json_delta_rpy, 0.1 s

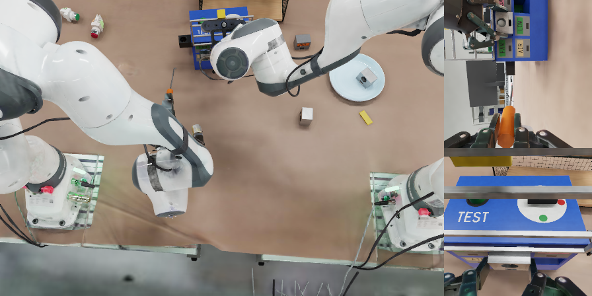R 397 57 127, 63 9 -77, 14 -99 0, 51. L 216 202 140, 97 14 -17, -17 -3 -98, 17. Camera -250 19 1061, 34 2 -94, 6 -100 0

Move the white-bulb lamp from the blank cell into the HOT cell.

{"right": {"grip": 0.44}, "left": {"grip": 0.00}}
